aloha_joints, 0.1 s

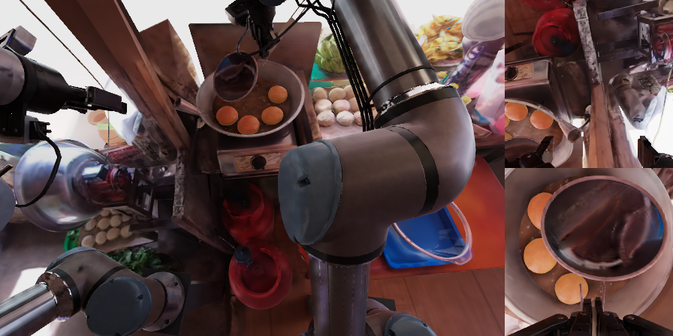R joints 108 -53 40 -85 -94 68, 701 45 340, 15 -4 -99, 75 66 9, 6. L joints 71 -127 112 -103 -82 -16, 373 355 427, 50 -3 -87, 1 100 -3, 88. Camera 85 -12 759, 46 10 -88, 11 -99 -5
[1.242, -2.212, 1.949, -1.799, -1.436, -0.285, 1.00, 1.888, -0.921, 0.703, -1.490, -1.646, 1.181, 0.06]

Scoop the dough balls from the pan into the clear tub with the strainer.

[1.242, -2.212, 1.949, -1.799, -1.436, -0.285, 1.00, 1.886, -0.899, 0.672, -1.480, -1.649, 1.206, 0.00]
